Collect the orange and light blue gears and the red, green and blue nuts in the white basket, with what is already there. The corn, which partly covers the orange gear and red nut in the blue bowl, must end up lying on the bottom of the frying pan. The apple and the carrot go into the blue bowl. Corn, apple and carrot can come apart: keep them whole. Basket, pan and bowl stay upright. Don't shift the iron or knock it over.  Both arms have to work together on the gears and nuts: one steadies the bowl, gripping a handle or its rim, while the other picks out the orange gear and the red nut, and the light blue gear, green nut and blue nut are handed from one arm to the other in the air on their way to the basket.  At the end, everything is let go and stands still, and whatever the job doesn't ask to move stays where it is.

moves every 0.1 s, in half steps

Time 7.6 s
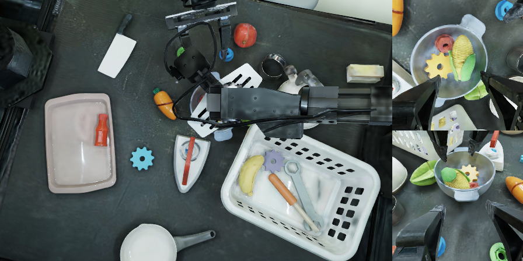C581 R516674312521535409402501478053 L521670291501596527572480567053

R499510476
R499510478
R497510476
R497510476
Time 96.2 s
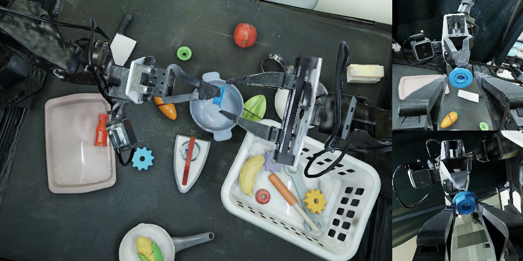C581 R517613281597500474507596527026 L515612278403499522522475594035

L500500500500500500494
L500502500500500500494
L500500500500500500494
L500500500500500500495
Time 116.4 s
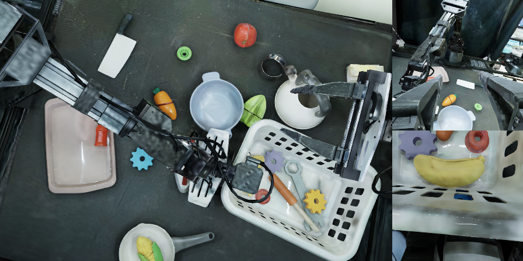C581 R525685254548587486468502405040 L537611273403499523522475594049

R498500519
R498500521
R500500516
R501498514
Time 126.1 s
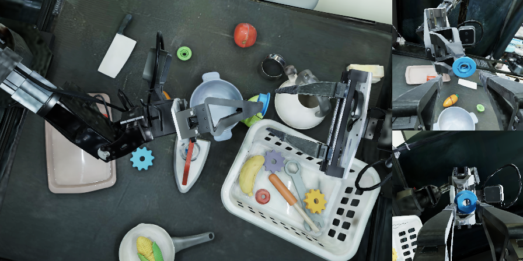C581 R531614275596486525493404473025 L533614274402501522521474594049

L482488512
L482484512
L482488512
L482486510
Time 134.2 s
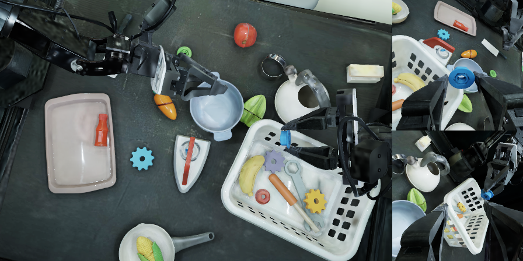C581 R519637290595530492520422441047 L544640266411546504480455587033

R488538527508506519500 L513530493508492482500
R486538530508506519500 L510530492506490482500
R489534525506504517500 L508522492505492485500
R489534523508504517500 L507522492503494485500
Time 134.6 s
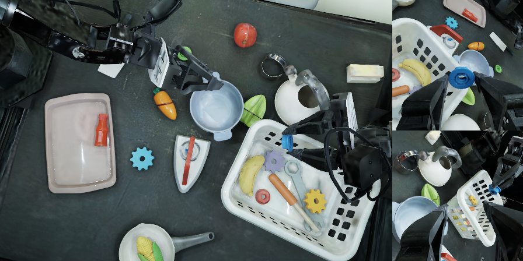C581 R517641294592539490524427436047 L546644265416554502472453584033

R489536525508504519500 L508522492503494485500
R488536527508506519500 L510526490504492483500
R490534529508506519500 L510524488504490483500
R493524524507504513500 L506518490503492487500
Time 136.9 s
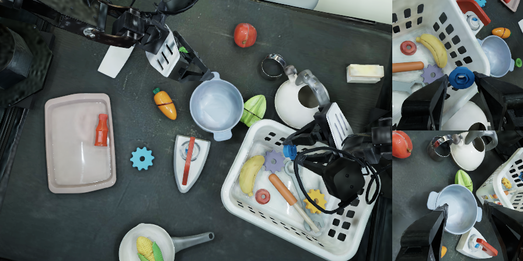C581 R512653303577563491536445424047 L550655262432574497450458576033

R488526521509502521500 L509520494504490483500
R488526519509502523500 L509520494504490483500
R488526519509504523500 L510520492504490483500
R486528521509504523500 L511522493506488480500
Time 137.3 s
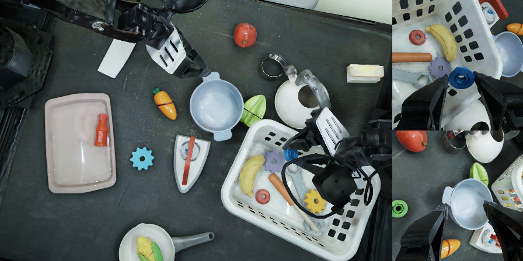C581 R510657307568573494541455421047 L552659261442581495441462572033

R488524519507502521500 L511520493506490482500
R488526519507502521500 L511520495506490482500
R488526519507504523500 L509520494506490482500
R486526520507504523500 L511520495506488480500
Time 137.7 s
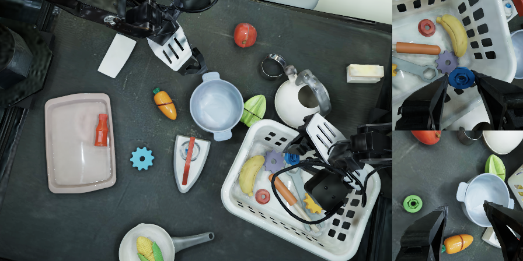C581 R508662310558581496545464418047 L554663260452588494433467567033

R488522519507504521500 L509516494504490483500
R487522517507504521500 L511518495506490482500
R487524517505504523500 L509520496506488482500
R486524520506504525500 L511520495506488480500
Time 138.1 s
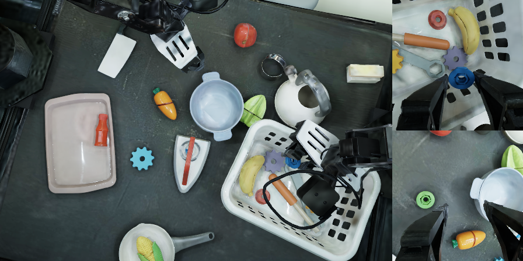C581 R506666314547588498547473416047 L556667259463593494425474561033

R488520519505502521500 L509516496504490483500
R488520519505504521500 L509516496504490483500
R488522519505504523500 L509518496506488480500
R486522520503504524500 L509520496506488480500
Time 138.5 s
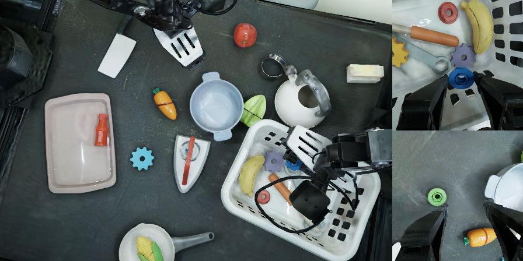C581 R505670317534594500548482414047 L557670258474597495419482556033

R487518517502502520500 L507516496504490483500
R489516515502502520500 L506516499505490485500
R489516515502502520500 L506514501505490485500
R489514513502504518500 L508514500505490485500
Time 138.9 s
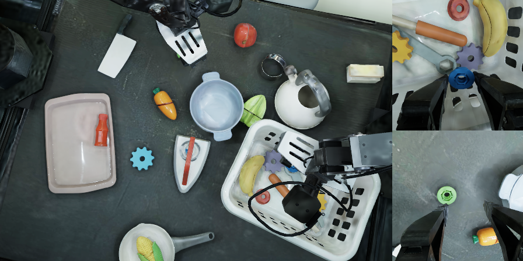C581 R503674320523597500548489413047 L558673257485599496415489551033

R489512515502502518500 L506512501505492485500
R491510514502502516500 L504510501503494487500
R492508510503502512500 L504508501502494491500
R493504508502500508500 L504508501503496493500
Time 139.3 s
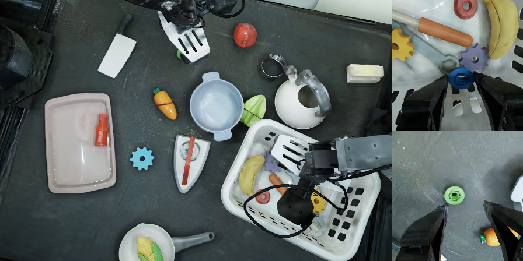C581 R502676322514599501548494412047 L559676257492600497413495548033

R493504508500500508500 L502508502503496495500
R493502506500500508500 L502510502
R493502506500500508500 L502510502
R495502505500500508500 L502510502502496498500
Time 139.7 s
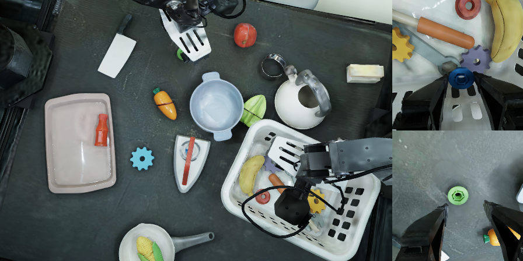C581 R501677323510600501547496412047 L559678257495600498412496547033

R495502505502500508500 L502508502
R495502505501500506500 L504508501501498496500
R495500505501500506500 L504508501
R493500506499500506500 L503508503502496498500
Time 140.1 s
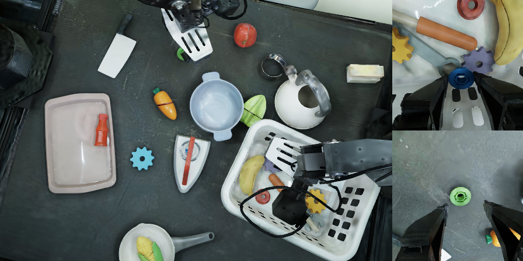C581 R501678324506600501546498411047 L559680257497600498412498547033

R493502506500500508500 L502508502
R493502506499500506500 L502508502502496498500
R493500504501500506500 L502508502
R495500503501500506500 L502508502501496496500
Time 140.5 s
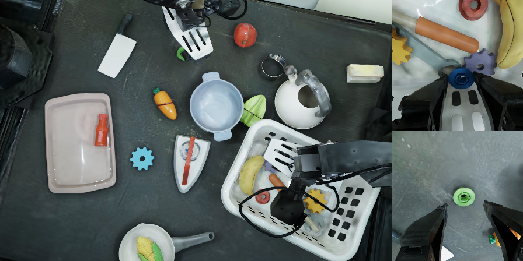C581 R500679325503600501546500411047 L559682257499600499411499546033

R495500503501500506500 L502506502
R496498501
R496496501 L503498503
R498494500 L504496501
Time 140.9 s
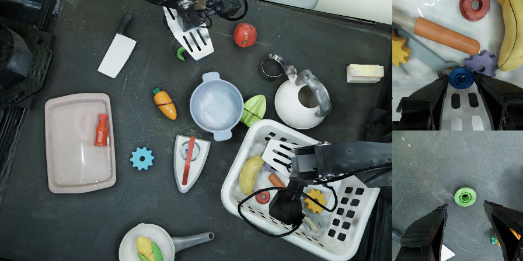C581 R500680325501600502546501411047 L559682257500600499411500545033

R496496501 L504496501
R496494501 L503498503
R498494500 L502498502
R500496500 L502498502
R500496500
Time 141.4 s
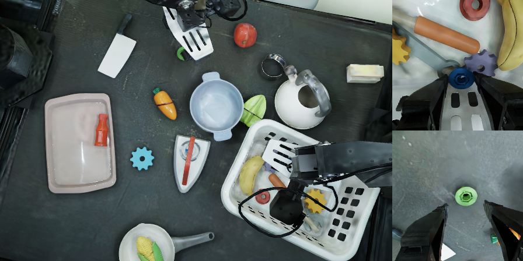C581 R500680325500600502546502411047 L559682257500600499410500544033

R500496500
R500494500
R502496500 L504502501
R502496500
R500496500
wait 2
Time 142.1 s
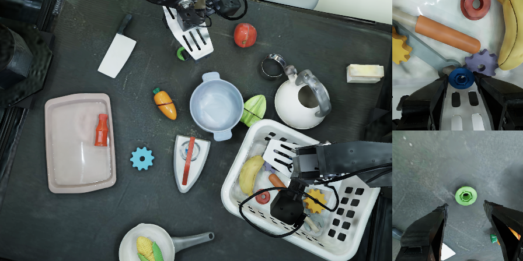C581 R500679325500600502546502411047 L559682257500600499410500544033

hold
hold
hold
R500506498 L500500500500500500514
R499512496 L500498498500500500511
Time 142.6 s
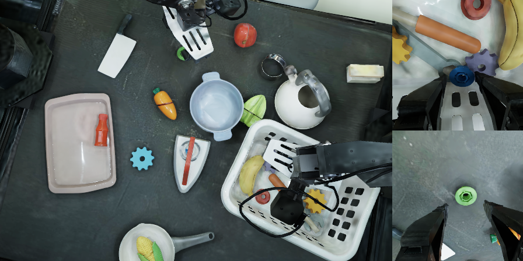C581 R500679325501600502546501411047 L559682257500600499410500544041

R497516495 L500500500502500500505
R495520495498502502500
R492524493
R490528494
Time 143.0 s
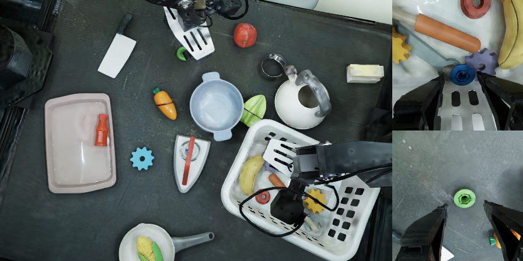C581 R501680325502600502546501411047 L560682258500600500410500544044

R488532494
R488530494
R488530494499502506500
R490528494
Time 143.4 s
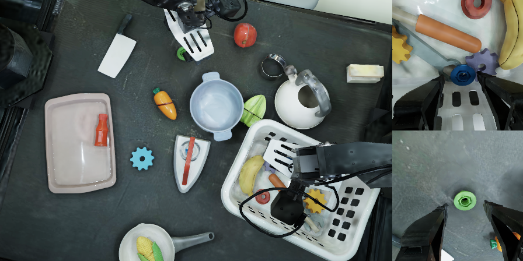C581 R501682325502600502546501411047 L560682257500600500410500544044

R488530494
R488530494
R488530494
R491528496
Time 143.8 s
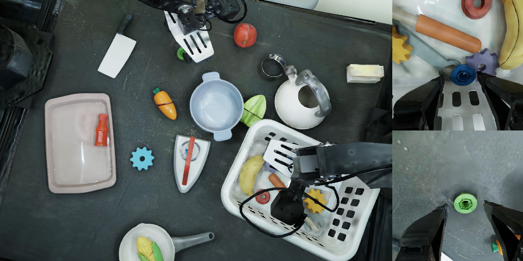C581 R501683325502600502546501411047 L560682257500600500410500544044

R490530494
R488530494
R490524494
R488522494
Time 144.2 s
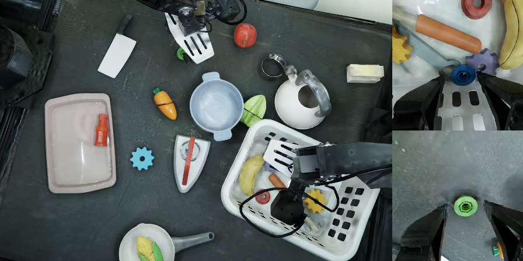C581 R501685325502600502546501411047 L560682257500600500410500544044

R488520494
R488518494
R488518494
R488520494
R490514494
R495508497
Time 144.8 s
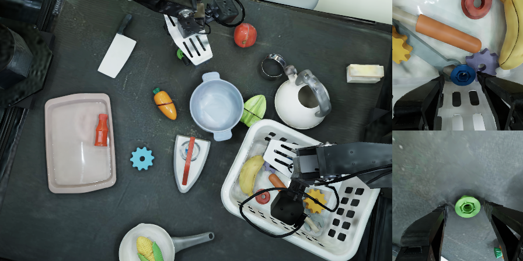C581 R500687325500600502546501411047 L560682257500600500410500544044

R497504497
hold
R497502497
hold
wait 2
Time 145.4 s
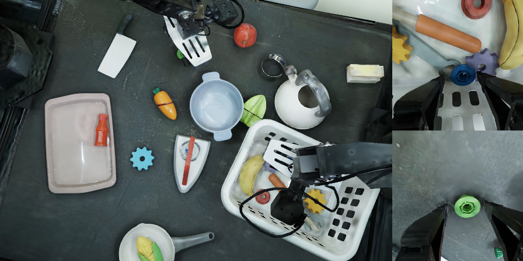C581 R499687325500600502546501411047 L560682257500600500410500544044

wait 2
R500500500500500500495
R500500500500500500495
R500500500500500500494
R502500500500500498494
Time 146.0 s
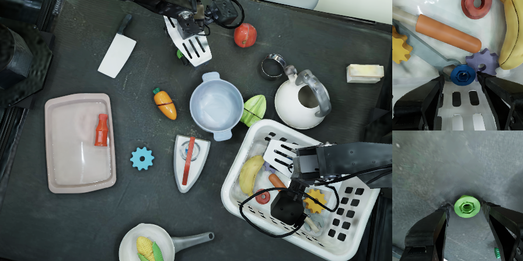C581 R499688325500600501546501411040 L560682257500600500410500544044

R500500500500502500494
R500500500500500500494
R500498500500500500494
R500498500500500500494
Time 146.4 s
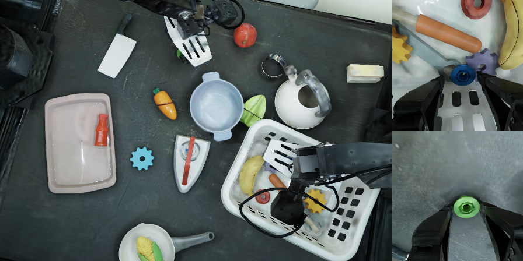C581 R499688325500600501545501411032 L560682257500600500410500544044

R500498500500500500494
R500498500500500500494
R500498500500500500495
R500498500500500500507
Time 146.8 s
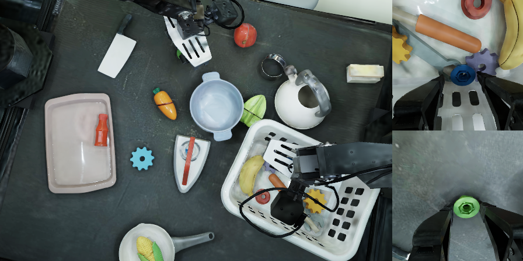C581 R499688325500600501545501411031 L560682257500600500410500544044

R503462495501500494500 L500466500
R506424488500500490500 L500430500
R511416475496502474500 L500426500
R513430464494502464500 L500442500
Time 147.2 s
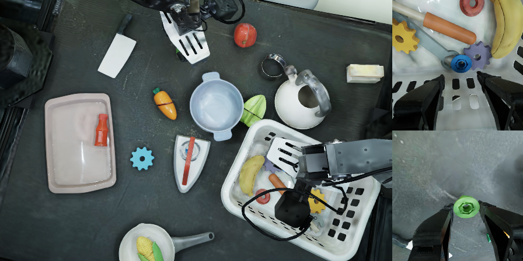C581 R500678322508600500545497411031 L560673257500600500410500544044

R515444458494504456500 L500456500
R514452454494506456500 L500458500
R516452451494506454500 L498458500498500502500
R516452451494506454500 L494458501499500504500
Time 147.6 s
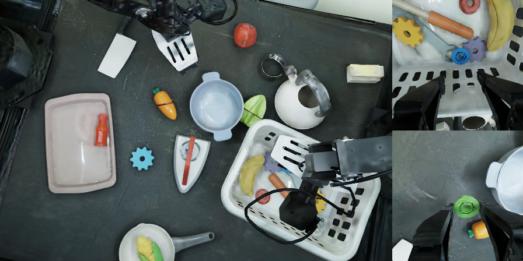C581 R502671315530595496540484410031 L560667257500600500410500544044

R513456458493504461500 L492464502496502519500
R512462462494504464500 L488468503493506532500
R511464467495504468500 L489472505490508539500
R511466467495504468500 L491476506491508541500
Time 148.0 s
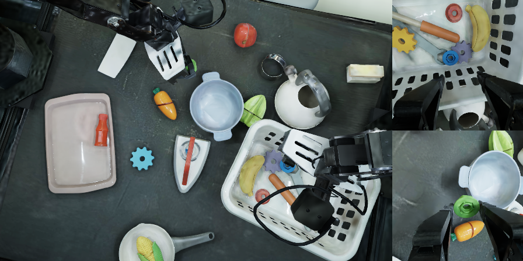C581 R504664307552585491532471410031 L556659257480598496413484547044

R509468467495504470500 L487478507491508541500
R511468469495502470500 L483480508493508541500
R512468471496502472500 L479482509493508541500
R510470471496502472500 L477482507493510541500
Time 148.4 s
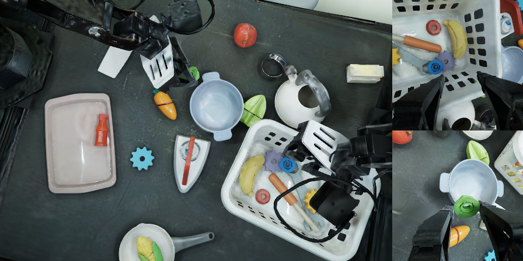C581 R506660301564576488525465410031 L553655258457590493421467551044

R510470469494502473500 L474482510493510541500
R510470469494502475500 L472482510495510540500
R511468467494502473500 L470482511495512540500
R511466467494502473500 L468480511497512540500
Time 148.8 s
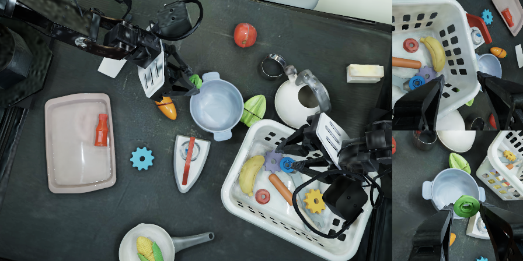C581 R508654295576563484517457411031 L546649259432573492437448557044

R511464465493502471500 L466478512497512540500
R510462463495504470500 L464476512497512540500
R512462461493504469500 L462476513499512539500
R511462459493502469500 L459474511501512541500
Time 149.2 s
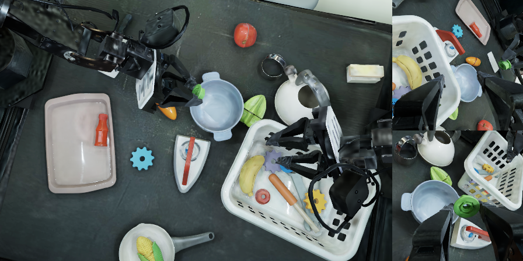C581 R510648288586548480507451413031 L539643261415553497457434562044

R511460459493502467500 L457472508501512541500
R510458455493502467500 L455474508502512538500
R512460454493500467500 L456474512504516538500
R512464454493500467500 L456472512504518536500
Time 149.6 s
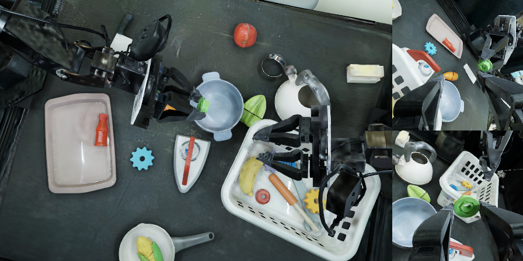C581 R512639279593528477495446416031 L530635263405529505480425562044

R512466452493500469500 L456472514506520536500
R512464454493498467500 L454472514508520535500
R512464454495498466500 L454466512512520536500
R514458454493498467500 L451460511514522536500
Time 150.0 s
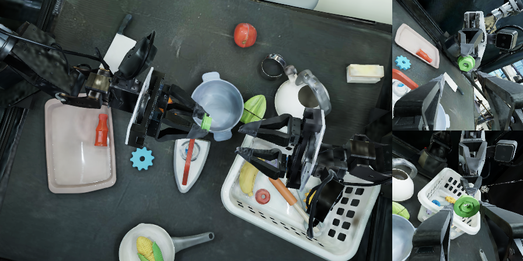C581 R513632271597508476485443419031 L522630265402508518504420559044

R512472471495498479500 L468472505510514525500
R510486488500498490500 L486488501505506511500
R508494498 L496496501
R508496498 L498498498
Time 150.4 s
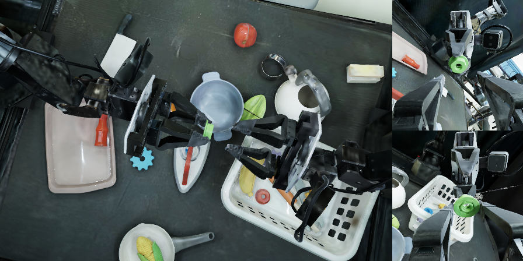C581 R514630268597502477482443420031 L519628266402500522513419557044

R508496500 L498498498
R506498499 L498498498
R504500499
R502498500
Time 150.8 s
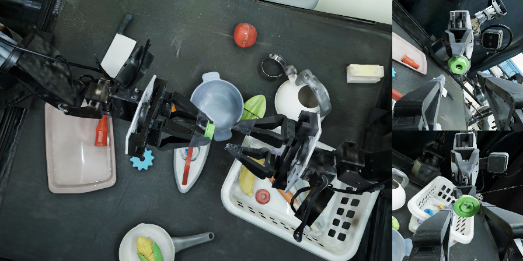C581 R514630268597501477482444419031 L519628266403500522513419556044

hold
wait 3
L484502503500500500509
L471500507498500500509
L475502510498500500505
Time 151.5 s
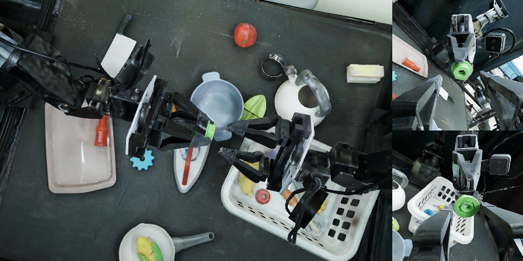C581 R514630268597501477481444419031 L516628265402500521513419557052

L479502515
L479502515
L480500513
L483502514
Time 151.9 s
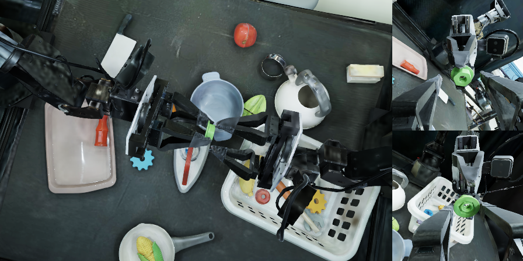C581 R514630268597501477481444419031 L512628266402499521513419557052

L485502514
L485500514
L485500514
L489500513
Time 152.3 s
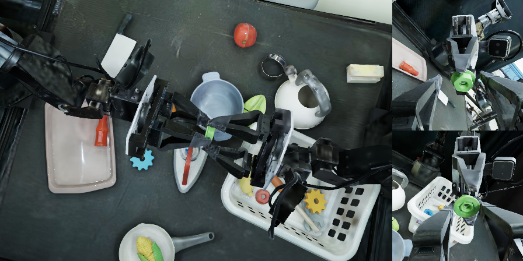C581 R514630268597501477481444419031 L509628267402499521512419557052

L494498512
L500500510
L500502510
L502500510
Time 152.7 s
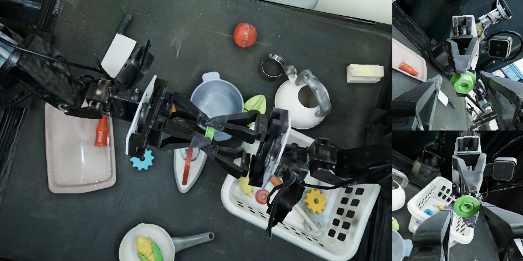C581 R514630268597501477481444419031 L509628267402500521512419557052

L502500510
L502498508
hold
hold
